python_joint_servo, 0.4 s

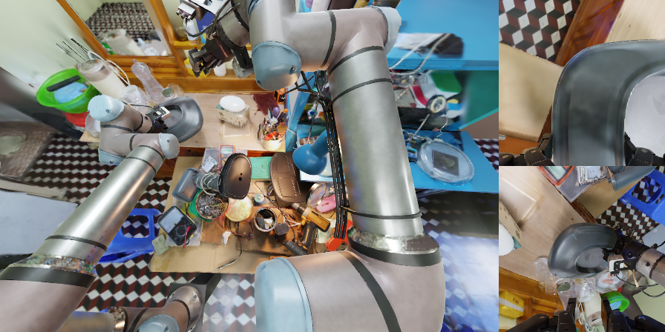R joints 98 -57 38 -99 -51 -26, 737 150 515, 27 68 -68, -75 60 29, 30. L joints 91 -67 89 -132 -93 70, 713 395 204, 35 -6 -93, 87 38 30, 74. Camera 305 -13 790, 41 3 -91, 3 -100 -2
right.servo_j([1.714, -0.990, 0.661, -1.720, -0.891, -0.452])
right.gripper.move(0.030)
left.servo_j([1.595, -1.172, 1.554, -2.310, -1.628, 1.221])
left.gripper.move(0.074)

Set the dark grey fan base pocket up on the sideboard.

left.servo_j([1.607, -1.081, 1.435, -2.178, -1.604, 1.396])
left.gripper.move(0.033)
